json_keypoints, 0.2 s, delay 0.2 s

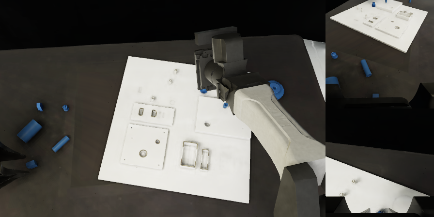R 549 -167 68, 72 11 -68, 15 -99 0, 31. L 342 312 47, 27 -82 -51, -94 -34 5, 42. Camera 154 -14 735, 42 -4 -91, -7 -100 1
{"right": {"points": [461.8, -180.6, 149.9, 544.9, -142.0, 68.3, 552.6, -192.8, 68.2]}, "left": {"points": [310.1, 409.9, 108.4, 313.0, 301.2, 48.8, 371.4, 322.1, 45.9]}}

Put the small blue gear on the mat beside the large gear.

{"right": {"points": [457.8, -181.9, 118.6, 535.3, -143.7, 31.4, 543.4, -194.4, 31.5]}, "left": {"points": [312.6, 409.8, 129.2, 318.2, 302.8, 67.1, 376.4, 323.5, 67.3]}}
